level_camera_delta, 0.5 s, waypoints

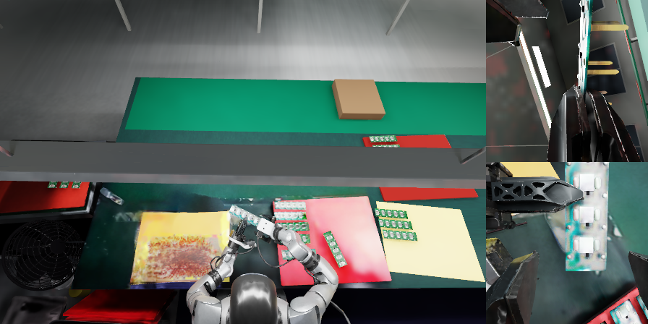R 80 1024 258, -60 64 47, 43 -23 87, 70. L 18 1036 283, 42 -25 87, -28 88 38, 3. Camera 1172, 1 88 48, 100 -1 0

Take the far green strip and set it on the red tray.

R480529522500501500460 L500500500500500500497
